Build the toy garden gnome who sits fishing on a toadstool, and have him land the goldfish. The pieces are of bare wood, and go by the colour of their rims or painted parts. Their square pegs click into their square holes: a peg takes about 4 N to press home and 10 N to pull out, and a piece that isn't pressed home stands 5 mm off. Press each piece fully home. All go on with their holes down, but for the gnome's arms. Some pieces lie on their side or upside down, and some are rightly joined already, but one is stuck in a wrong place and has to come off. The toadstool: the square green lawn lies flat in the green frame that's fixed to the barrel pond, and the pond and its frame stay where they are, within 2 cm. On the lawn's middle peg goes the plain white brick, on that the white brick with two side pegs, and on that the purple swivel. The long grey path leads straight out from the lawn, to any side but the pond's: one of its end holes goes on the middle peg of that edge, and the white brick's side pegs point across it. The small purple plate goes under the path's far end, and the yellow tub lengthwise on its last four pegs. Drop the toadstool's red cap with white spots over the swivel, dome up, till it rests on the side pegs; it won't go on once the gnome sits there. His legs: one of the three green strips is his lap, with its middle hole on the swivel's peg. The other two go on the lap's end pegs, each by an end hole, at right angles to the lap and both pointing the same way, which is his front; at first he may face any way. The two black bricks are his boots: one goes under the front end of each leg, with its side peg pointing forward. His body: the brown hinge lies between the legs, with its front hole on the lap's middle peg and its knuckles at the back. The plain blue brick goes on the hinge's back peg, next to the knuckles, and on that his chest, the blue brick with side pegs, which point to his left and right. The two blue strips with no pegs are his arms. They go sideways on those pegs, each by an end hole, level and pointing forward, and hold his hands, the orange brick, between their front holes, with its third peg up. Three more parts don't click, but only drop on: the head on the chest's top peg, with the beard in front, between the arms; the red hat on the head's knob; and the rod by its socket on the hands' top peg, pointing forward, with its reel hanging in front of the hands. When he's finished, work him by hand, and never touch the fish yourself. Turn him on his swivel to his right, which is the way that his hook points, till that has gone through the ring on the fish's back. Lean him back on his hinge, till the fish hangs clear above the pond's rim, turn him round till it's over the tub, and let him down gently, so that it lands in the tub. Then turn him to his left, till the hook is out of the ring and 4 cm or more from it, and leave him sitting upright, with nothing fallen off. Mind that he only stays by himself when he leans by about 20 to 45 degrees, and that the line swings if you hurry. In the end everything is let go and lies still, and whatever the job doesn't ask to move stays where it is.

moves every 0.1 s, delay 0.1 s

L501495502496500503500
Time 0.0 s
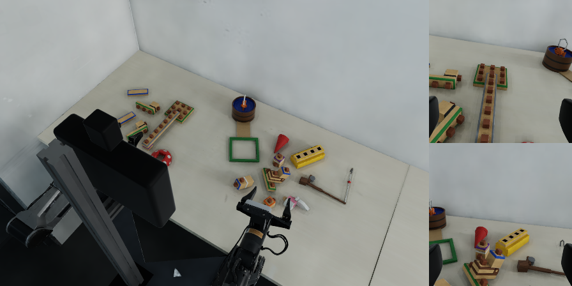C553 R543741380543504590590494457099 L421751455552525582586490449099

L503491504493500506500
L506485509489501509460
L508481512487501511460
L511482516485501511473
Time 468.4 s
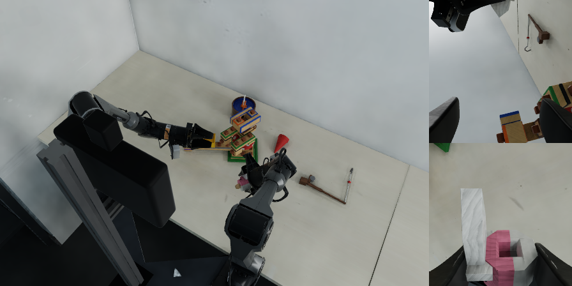C553 R521758402460587530537545419049 L496745433598514485491596525065

R477506512500497501490 L488514475506500507500
R473506511500497501490 L486516472506500508500
R466507513501495501490 L482519465507501509500
R476506510500497502490 L486516475505500507500
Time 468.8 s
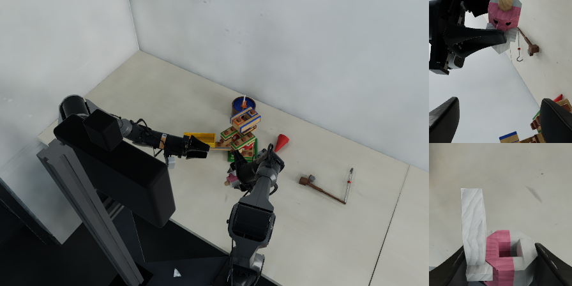C553 R512760406458586529541546421049 L492748423597520484486593533065

R478507508500498502490 L488517479505501507500
R480506506500498501490 L489517480505501507500
R478506505 L488518479505502507500
R481506505499498501490 L489517482504501507500
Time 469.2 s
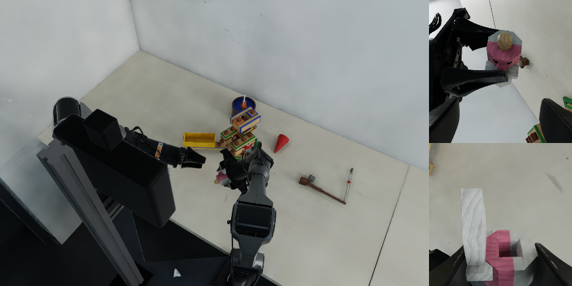C553 R504761408455585528543548424049 L488752415595527483481590539065

R485506504 L490515485503501506500
R490505504 L492512490502500505500
R495503503 L497511494502500504500
R499503503 L501510496501500503500
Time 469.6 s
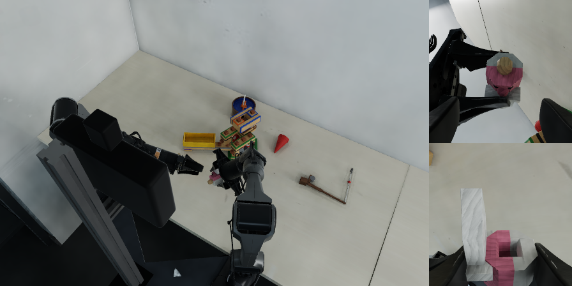C553 R499762408454585527544548424049 L486755410593531483478588542065

R500503503 L504510497
R500503503 L505510497
R500502502 L507508496
R501502502 L508506496
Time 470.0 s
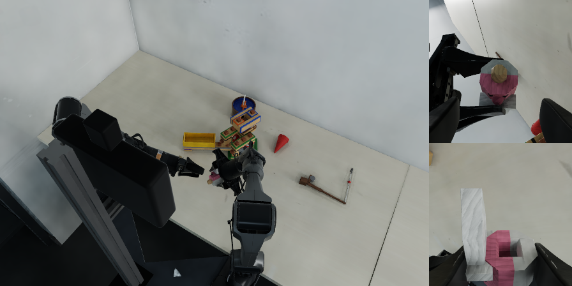C553 R499762409454585526544548424049 L487757409593534483476587542065

L506504497
L504502498
L502500498
L501500498
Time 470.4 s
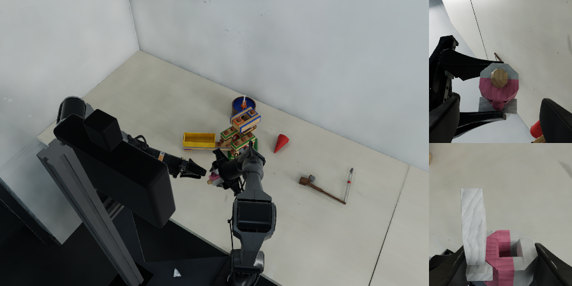C553 R499763409454585526544547423049 L489758409593534483476587542065

L501501498
hold
hold
hold
hold
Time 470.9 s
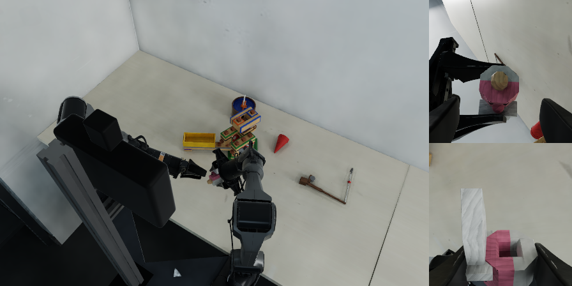C553 R499762409454585526544547424049 L489759408592534483476587542065

hold
L509503497502501502500
L515505495502501504500
L514506496502501504500
L512508498501500504500
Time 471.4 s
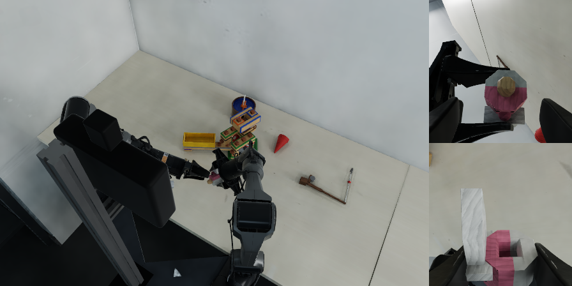C553 R499762409454585526544547424049 L492758407592534482476587544065

L510510499501499503500
L509509500
L507507500
L507506500
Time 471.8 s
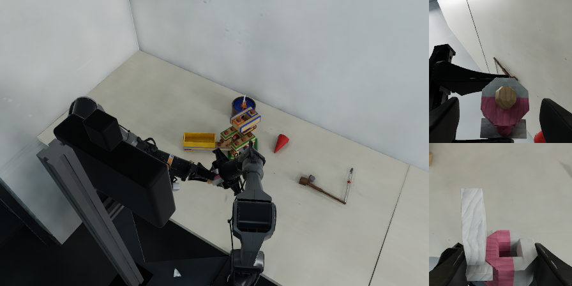C553 R499762409454585526544547424049 L496760406592536482475586544065

L507505499
L507505499
L505504500
L504503500
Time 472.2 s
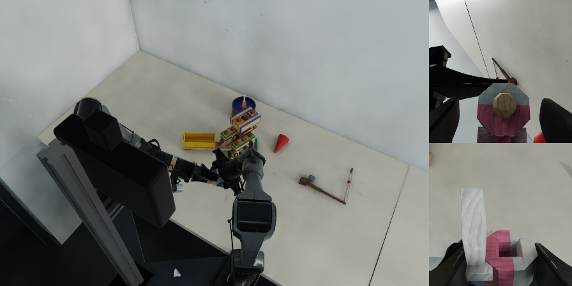C553 R499762409454585526544547424049 L498762406591537483474586544065

L503502500
L502501500500500500460
L501501500500500500460
L500501500500500500460
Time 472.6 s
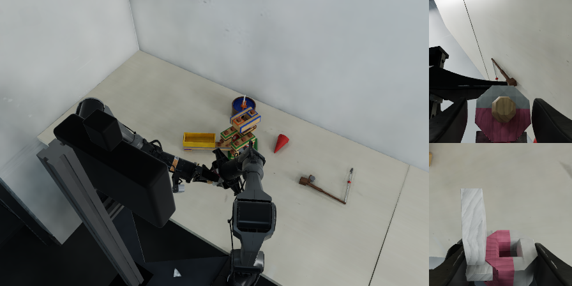C553 R499762409454585526544547424049 L499763406591537483473586544046

L500499500500500500461
L500499499500500500461
L500499499500500500461
hold
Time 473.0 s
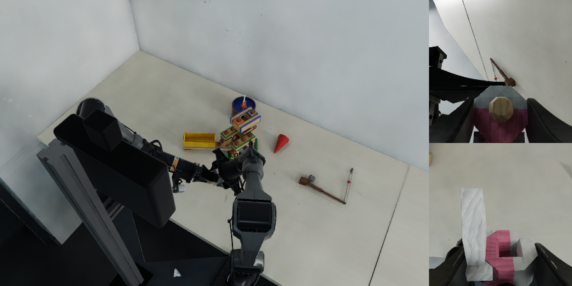C553 R499762409454585526544547424049 L499763406591538483473585544040

hold
hold
hold
R500500500500500500519
R499499500500500500519
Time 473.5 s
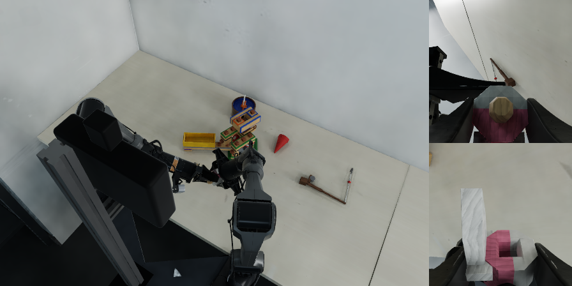C553 R499762409454585526544547424050 L499763406591538483473585544040

R499499500500500500516
L499500502
L499500502
L499500502
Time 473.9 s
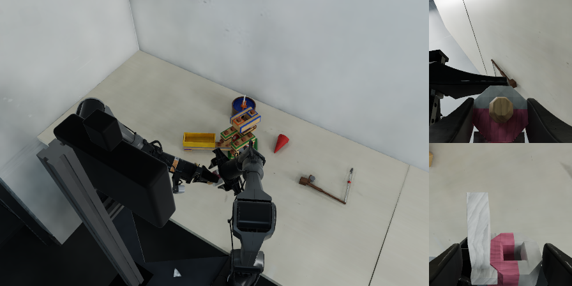C553 R499762409454585527544547424066 L499763405591537483473586544040

L499500502
R506490496 L500500502
R512480493
R520471489503499499500
R526468485505499497500
R526470484506498496500
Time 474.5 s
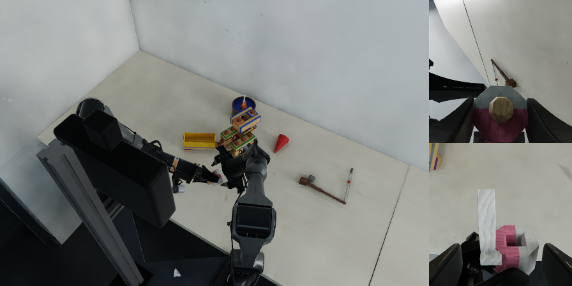C553 R503756408454584529543549424066 L499763405591538483473586544040

R529472488511495492500 L498492502494497502490
R532473492515492488500 L497484504487493504490
R533473497517490485500 L500481506482490506490
R532474500518489484500 L503481507481488507490
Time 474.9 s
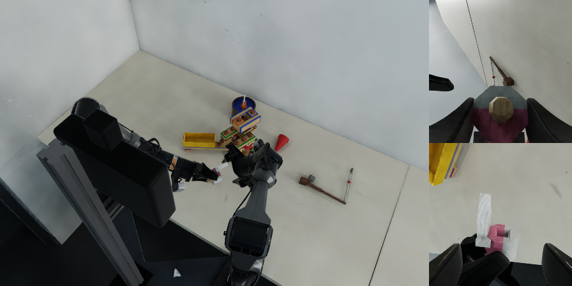C553 R512746406460583538550555433066 L499760406591538484469588535040

R531475502517489483500 L506484508481487507490
R530475503516489482500 L507486509481487507490
R529475505515489481500 L507486510481486507490
R529475506515488480500 L508486510481486507490
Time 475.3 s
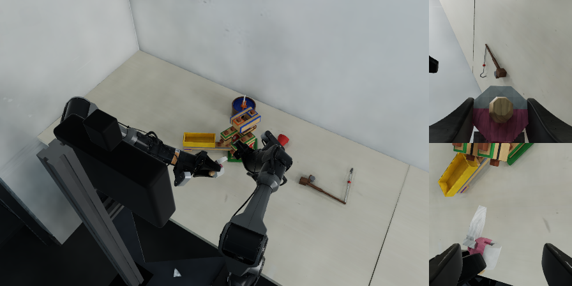C553 R522738408469581550566557450066 L501754410590542490459590511040

R529475506514488480500 L508485510482486506490
R529475507513488479500 L508485510482485506490
R529474508512488479500 L508485510482485506490
R529474508511489478500 L508485510482484505490
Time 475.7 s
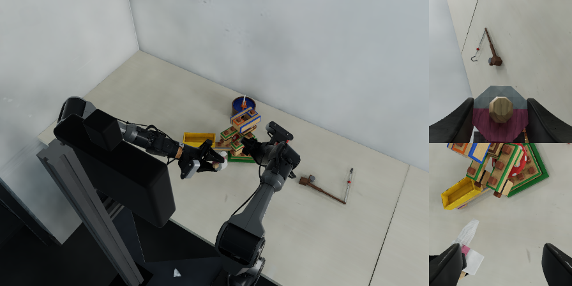C553 R531730411478577560582548468066 L504749414588547497453587485040

R529475509510489478500 L507485510481484504490
R530478510509489478500 L507485510482484504490
R530478512508489478500 L507485510482483504490
R531478513508489478500 L507485511482483504490
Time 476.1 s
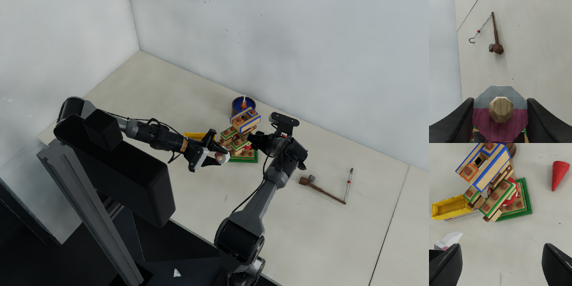C553 R539720414487573567594531484066 L506744418586551503454579460040

R531477515508489477500 L507486513483481503490
R531477516507489477500 L506487513485482503490
R531477519507489477500 L506488513485482502490
R531477521506489477500 L507489512485483503490
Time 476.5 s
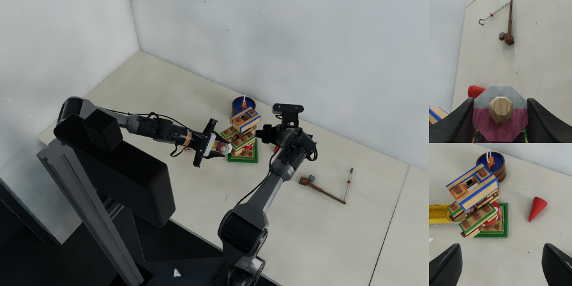C553 R547712419494569573600509499066 L509738423583554512464568436040

R530480527506488478500 L507490512484482502490
R528483532505487479500 L506491512485482502490
R520490523503492485500 L504496507489488502490
R512496512502496492500 L504496507490488502490
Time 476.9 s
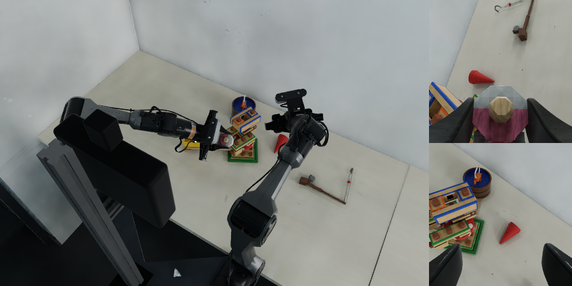C553 R555706428498564576598487513066 L510733427579558519479556420040

R506499504501499496500 L505494509489486501490
R504500502 L505492512486482500490
R504500502 L505491513485481500490
R504500501 L505491513486481500490
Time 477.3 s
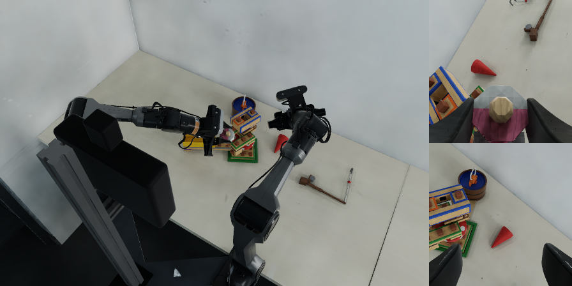C553 R557705430499564577597483515066 L512730431576561524494544410040

R503500501 L505492513487481500490
L505494514487481500490
L505494514487481500490
L506495514487480499490
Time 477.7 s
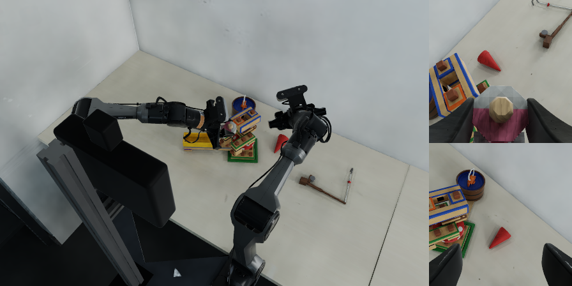C553 R557705430500563577597482515066 L513726435571564531515529405040

L506496515487480499490
L507498515487479499490
L507500516488480499490
L510504517488479499490
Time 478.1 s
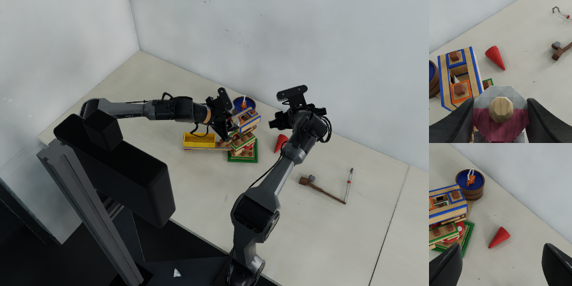C553 R558705430500563577597482515066 L515723439565567536537514408040

L512506519489479499490
L514511520492484500490
L513513520496490501490
L512513519499495501490
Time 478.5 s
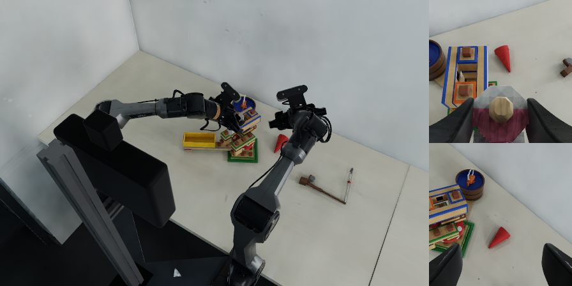C553 R558705430500563577597482515066 L519725444558571541556502417040

L511512515
L510510512500499501490
L508506507
L508504505
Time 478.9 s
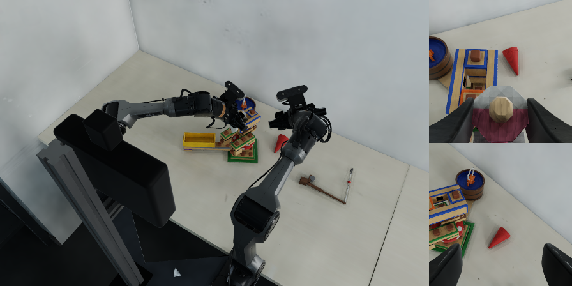C553 R558705430500563577597482515066 L522728449555572543560502420040

L507504505
L508504506
L508505507
L509504507
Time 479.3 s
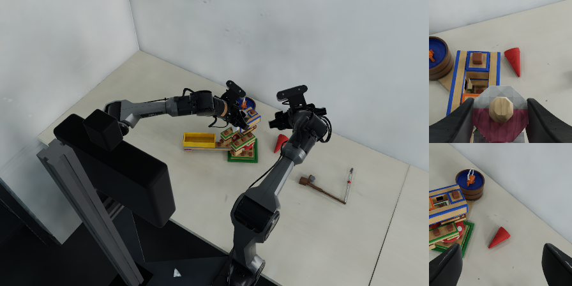C553 R558705430500563577597482515066 L523729451554572543560502420040

L508503505
L506502502
L505501500
L505500500
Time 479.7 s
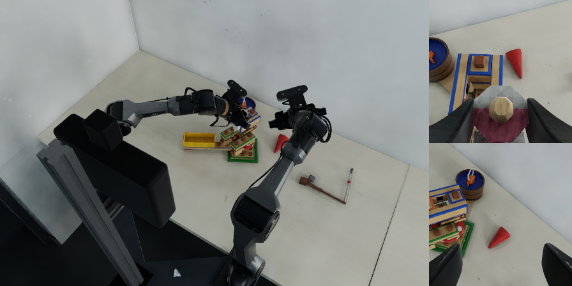C553 R558705430500563577597482515066 L523730453554572543560502420040

L505501500
L505501500
L504501500
L502500500
hold
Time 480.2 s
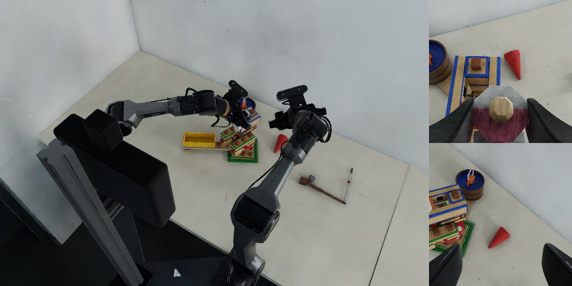C553 R558705430500563577597482515066 L524731453555572543559503419040

hold
hold
L503501505
L506502510
L508503514
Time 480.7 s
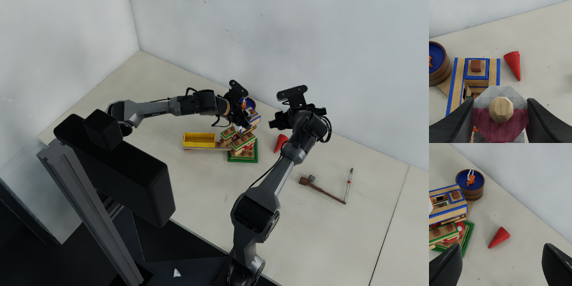C553 R558705430500563577597482515066 L525730453555572543559502419040

L509505516
L509505516
L508506517
L507507519
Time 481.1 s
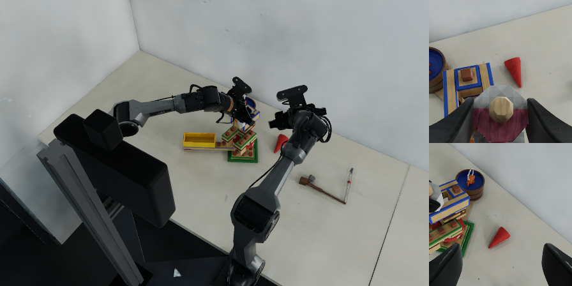C553 R558705430500563577597482515066 L528731457556571542559501419040

L507508520
L507510521
L506512520
L503510514
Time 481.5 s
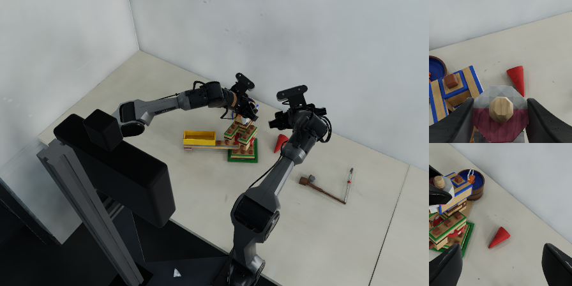C553 R558705430500563577597482515066 L532731463557571542558501419040

L502509511
L502507510
L502506510
L501506510
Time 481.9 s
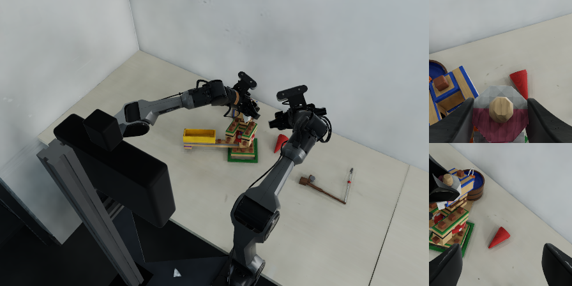C553 R558705430500563577597482515066 L534733466557571542558501419040

L499507509
L498507508500498503490
L497508506500498503490
L497509504
